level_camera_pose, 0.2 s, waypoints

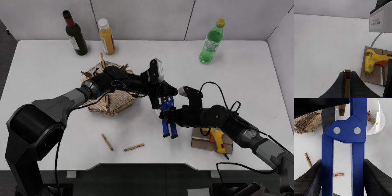R 78 718 261, -56 77 31, 81 58 3, 46. L 90 675 335, 89 46 4, 6 -4 -100, 6. Camera 859, 0 91 42, 100 0 0
R520680315444577531581558503046 L523669334589546504506496400006

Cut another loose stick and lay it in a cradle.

R520680315444577531581558503045 L522670334588547505507496400000
